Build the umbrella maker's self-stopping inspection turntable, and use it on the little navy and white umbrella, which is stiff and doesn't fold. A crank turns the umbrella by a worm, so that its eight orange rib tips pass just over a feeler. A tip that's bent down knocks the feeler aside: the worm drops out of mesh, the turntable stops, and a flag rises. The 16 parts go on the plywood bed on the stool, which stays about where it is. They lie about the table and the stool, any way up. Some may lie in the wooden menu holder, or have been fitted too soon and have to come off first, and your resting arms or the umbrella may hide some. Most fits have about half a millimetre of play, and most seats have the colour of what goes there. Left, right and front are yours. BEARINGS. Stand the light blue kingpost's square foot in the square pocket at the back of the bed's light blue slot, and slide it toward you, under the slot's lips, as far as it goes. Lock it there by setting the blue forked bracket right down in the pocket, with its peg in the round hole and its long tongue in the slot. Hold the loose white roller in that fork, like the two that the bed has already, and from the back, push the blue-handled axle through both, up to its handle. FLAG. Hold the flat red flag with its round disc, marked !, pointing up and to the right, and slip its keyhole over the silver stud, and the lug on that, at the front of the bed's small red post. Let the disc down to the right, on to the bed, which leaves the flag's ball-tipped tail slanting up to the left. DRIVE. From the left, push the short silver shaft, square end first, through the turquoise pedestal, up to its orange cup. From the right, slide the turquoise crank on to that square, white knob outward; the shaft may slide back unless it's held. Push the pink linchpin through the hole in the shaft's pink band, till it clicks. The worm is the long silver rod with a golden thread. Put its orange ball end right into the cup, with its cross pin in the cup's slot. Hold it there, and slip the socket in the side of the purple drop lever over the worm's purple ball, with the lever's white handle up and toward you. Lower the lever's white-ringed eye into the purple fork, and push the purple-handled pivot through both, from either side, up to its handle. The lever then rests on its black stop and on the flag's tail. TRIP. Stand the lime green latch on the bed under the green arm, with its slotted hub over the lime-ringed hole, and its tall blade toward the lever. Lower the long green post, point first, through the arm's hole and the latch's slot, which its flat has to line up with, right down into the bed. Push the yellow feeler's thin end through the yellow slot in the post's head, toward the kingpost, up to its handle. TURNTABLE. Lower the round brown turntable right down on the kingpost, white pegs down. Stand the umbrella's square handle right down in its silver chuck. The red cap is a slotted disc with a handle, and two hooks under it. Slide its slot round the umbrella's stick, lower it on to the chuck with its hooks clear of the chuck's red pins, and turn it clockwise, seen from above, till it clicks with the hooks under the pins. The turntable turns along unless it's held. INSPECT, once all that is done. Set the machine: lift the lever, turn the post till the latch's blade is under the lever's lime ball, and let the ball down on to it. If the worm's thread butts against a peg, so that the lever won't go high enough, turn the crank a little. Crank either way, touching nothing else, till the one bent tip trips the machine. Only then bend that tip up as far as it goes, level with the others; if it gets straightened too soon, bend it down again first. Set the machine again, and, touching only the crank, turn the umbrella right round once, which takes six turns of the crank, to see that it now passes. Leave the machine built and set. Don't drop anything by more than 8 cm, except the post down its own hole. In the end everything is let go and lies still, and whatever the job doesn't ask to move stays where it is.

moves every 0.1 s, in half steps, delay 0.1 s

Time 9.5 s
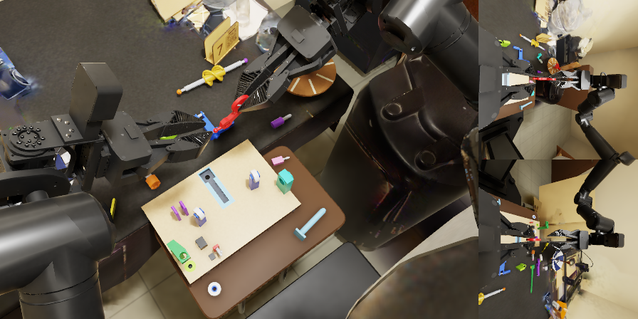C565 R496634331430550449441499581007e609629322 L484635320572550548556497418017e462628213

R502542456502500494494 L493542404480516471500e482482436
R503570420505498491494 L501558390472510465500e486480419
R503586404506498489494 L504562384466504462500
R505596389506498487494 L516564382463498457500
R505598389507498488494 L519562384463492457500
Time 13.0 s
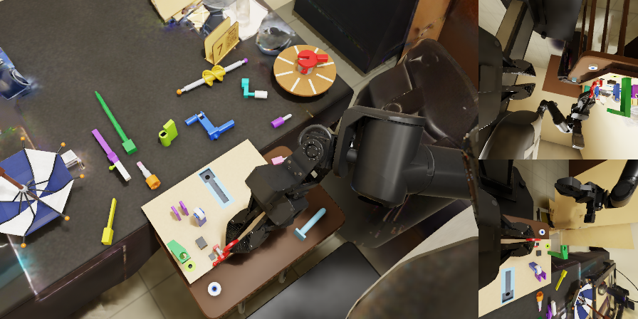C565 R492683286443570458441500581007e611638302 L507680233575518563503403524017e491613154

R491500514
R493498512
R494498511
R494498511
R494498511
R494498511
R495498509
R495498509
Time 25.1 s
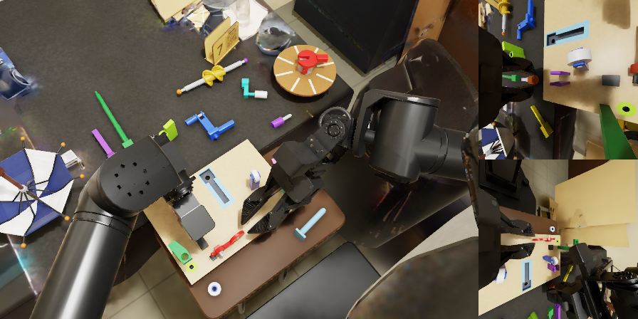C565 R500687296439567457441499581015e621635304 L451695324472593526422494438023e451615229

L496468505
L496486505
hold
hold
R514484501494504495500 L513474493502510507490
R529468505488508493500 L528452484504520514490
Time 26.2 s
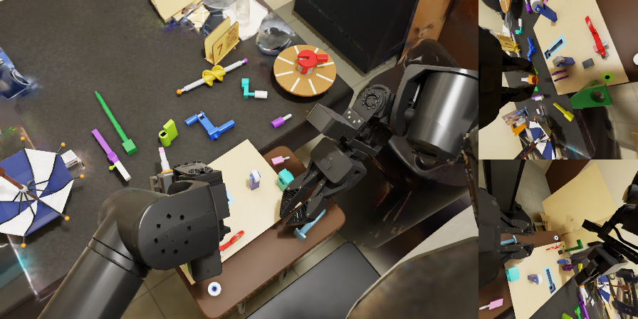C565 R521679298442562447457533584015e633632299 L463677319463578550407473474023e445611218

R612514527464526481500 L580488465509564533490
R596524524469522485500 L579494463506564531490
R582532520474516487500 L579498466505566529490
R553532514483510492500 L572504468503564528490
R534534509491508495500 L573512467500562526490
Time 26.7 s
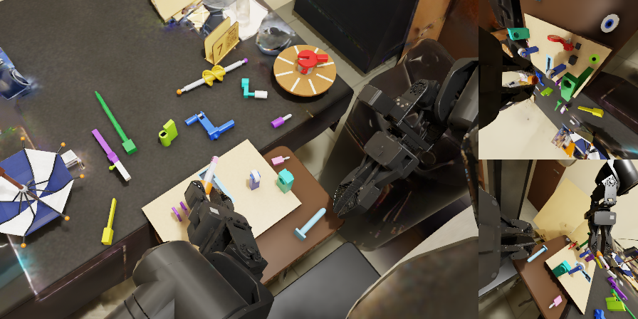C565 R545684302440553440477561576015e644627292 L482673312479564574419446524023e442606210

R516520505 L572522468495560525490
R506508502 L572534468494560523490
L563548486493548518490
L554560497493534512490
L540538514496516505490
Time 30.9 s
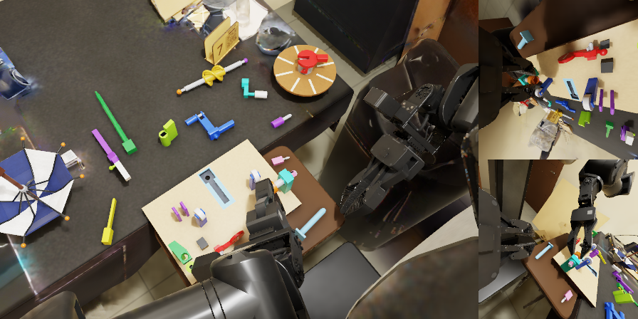C565 R548687303440552440480563575015e645627291 L513685317506564576456433560023e447610229

L518500512498494506490
L518500512498494506490
L511500509
L503502503
hold
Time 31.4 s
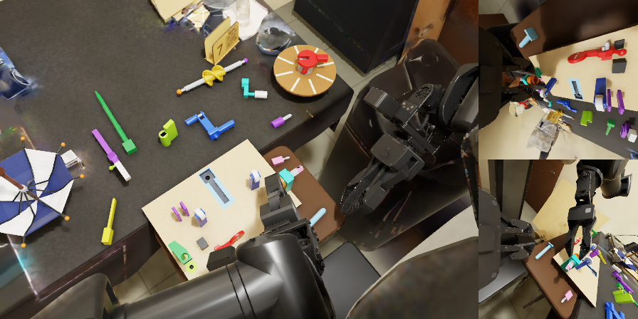C565 R548687303440552440480563575015e645627291 L516684319501566575456433559023e452615234

hold
R486494520505502497500
R476490540509504495500
R456486570518506494500
R446490592523508490500
R436488608530506491500
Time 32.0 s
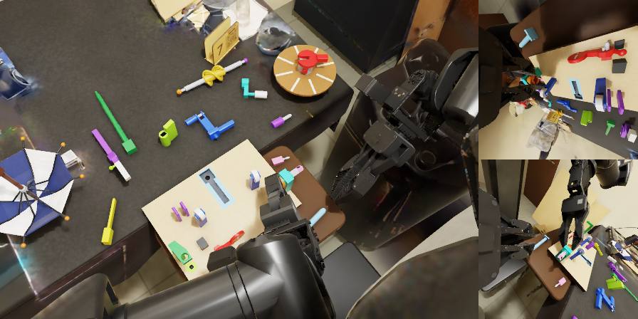C565 R542686313440560447487558581015e640628297 L516684319501566575456433559023e452615234

R434490614530506491500
R435492615530506491540
R435494615533506491540
R437496613532504492540
R437498613532502492527
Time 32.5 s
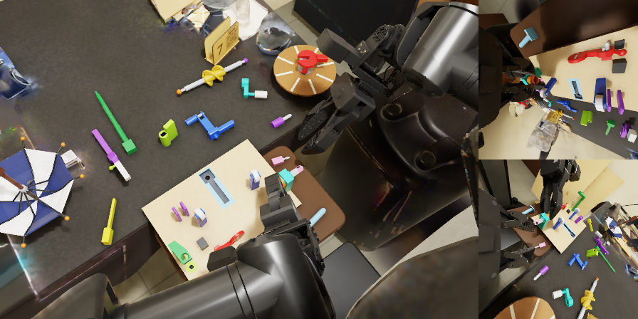C565 R527685342444577470497534594048e625629313 L516684319501566575456433559023e452615234

R440500616535502492515
R438500615535502495507
R443502611532502495500
R449506608532502495500
R455512590528500497500
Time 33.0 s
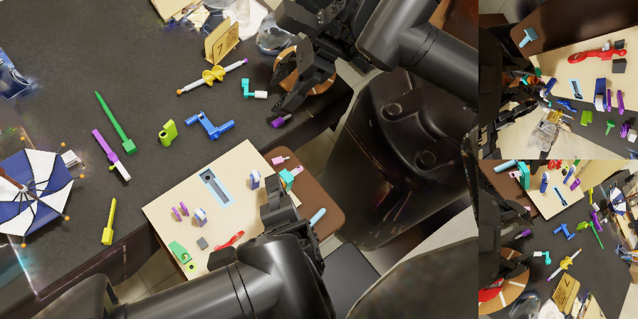C565 R512686372447585497500504600068e610627325 L516684319501566575456433559023e452615234

R462520572523500498500
R473528543513502497500
R479534516
R489522504
R499508502
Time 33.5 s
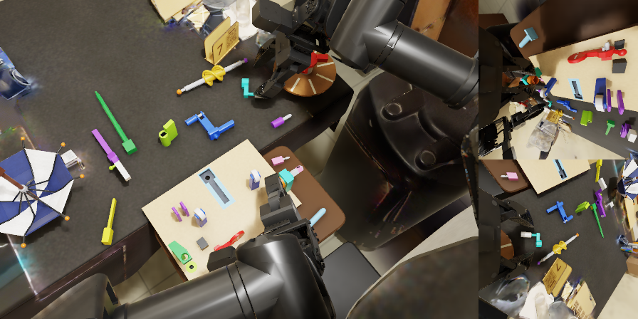C565 R504692385449585508501491600068e600626327 L516684319501566575456433559023e452615234

hold
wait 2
R489518504501502498500
R478536505501504498500
R476542501
R480538502
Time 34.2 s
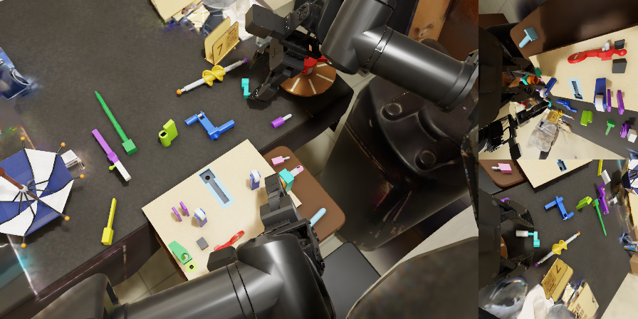C565 R501696386449586510503491600068e596626327 L516684319501566575456433559023e452615234

R490520502500500497460
R497506500500500497460
R499498502500500500460
R501502498500500500460
R501502498500500500460
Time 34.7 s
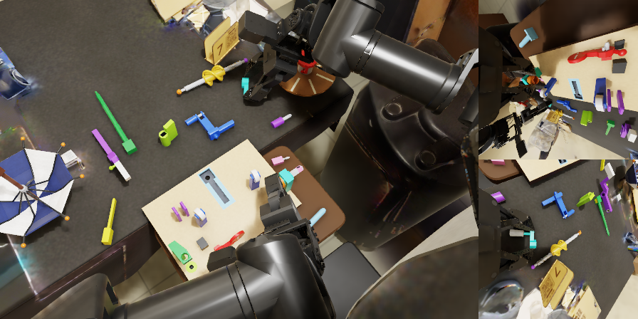C565 R499700386450586510503490599046e593626326 L516684319501566575456433559023e452615234

R501502498500500500460
R503486500
R503468500
R499454502
R496450505
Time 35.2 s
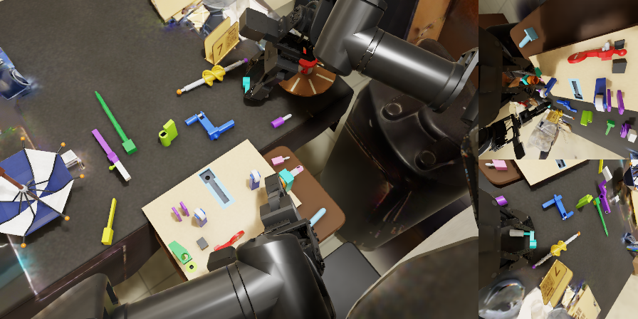C565 R500696385450586509503491600046e594626327 L516684319501566575456433559023e452615234

R496468505
R499486504
hold
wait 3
R516498477506492502490
R533496452512482504490
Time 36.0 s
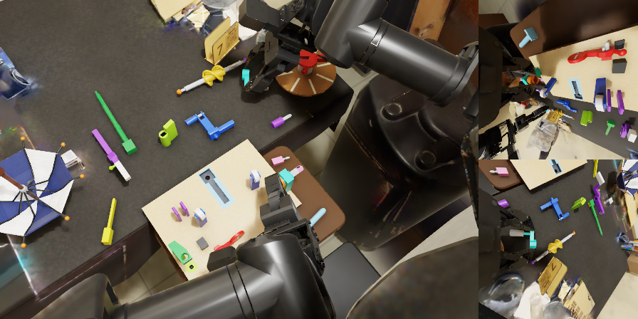C565 R500691385449586510502490599046e597625327 L516684319501566575456433559023e452615234

R555500419519472508490
R568498403526466509490
R581502388528464507490
R580498385529462508490
R580498385529464508490
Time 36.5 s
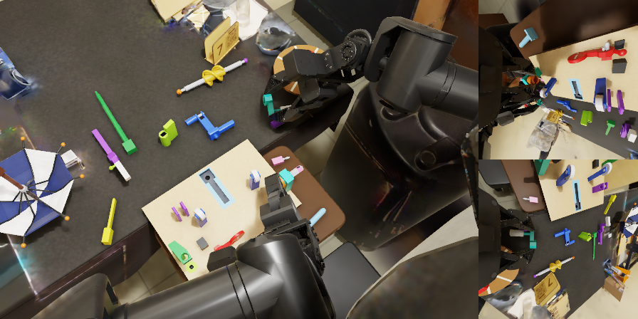C565 R514689364440579513476467591046e626626317 L516684319501566575456433559023e452615234

R584500383531464507490
R581502388531466507490
R578502394529470505490e597420466
R556502406522476505490e564440472
R534502417517482504490
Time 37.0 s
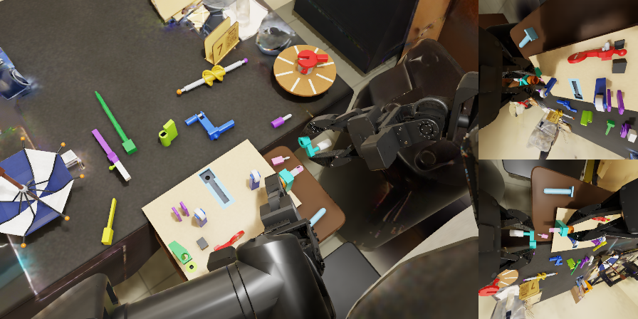C565 R532687338430570515456441568046e654612307 L516684319501566575456433559023e452615234

R502500447509490502490
R480502461
R480498486
R491496495
hold
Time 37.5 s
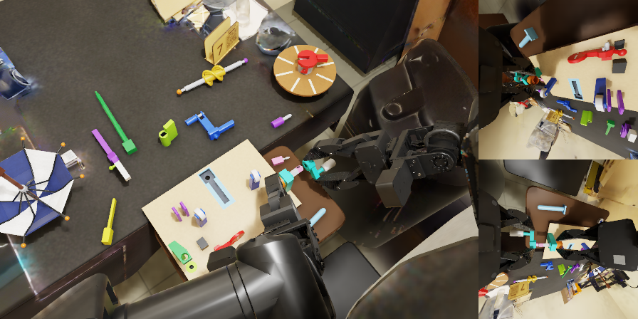C565 R532687328428568514452437561046e657610304 L516684319501566575456433559023e452615234

hold
R494498501498502499490
R492498501497504497490
R488496496
R489496494
R492498494
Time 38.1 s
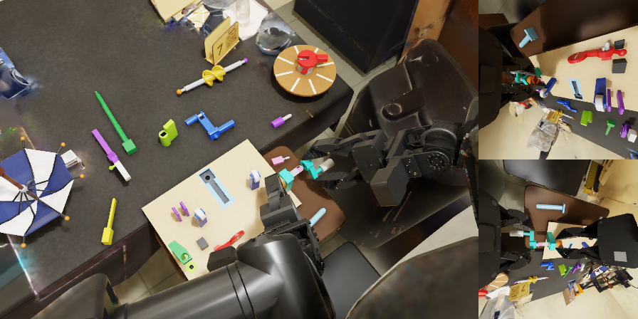C565 R531687328429569514452439563046e656611303 L516684319501566575456433559023e452615234

R491498495
R491500495
R491498495
R495500496
R497500497
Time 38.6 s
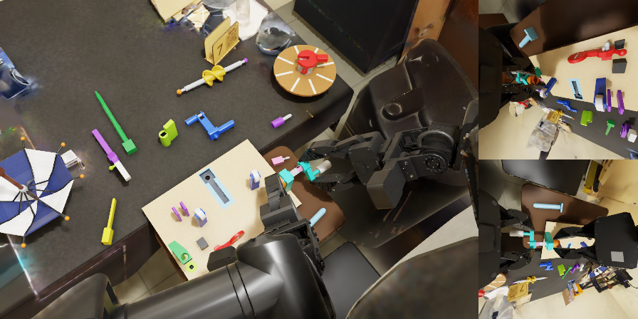C565 R530687327430569515452439563046e655613303 L516684319501566575456433559023e452615234

R497498497
R497498497
R497498497
R497498497
R497498497
R497500497
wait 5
R491500492
R484500487
R480498484
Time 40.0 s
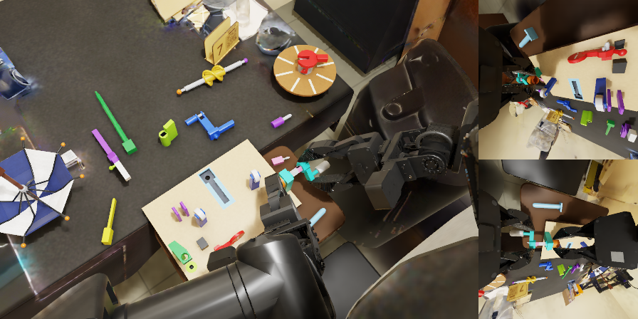C565 R529687327430570515452439563047e655614302 L516684319501566576456433559023e452615234

R477498481
R475496477
R473494473496496505490
R477492474496496505490
R482490478496496505490
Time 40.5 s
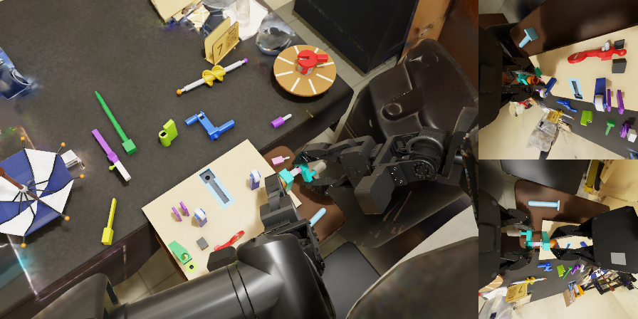C565 R526688326431570516452439563047e652617301 L516684319501566575456432559023e452615234

R485490477496496505490
R485490477496496505490
R485490477497496503490
R485490477497496503490
R485490477498496506490
R485490477498496506490
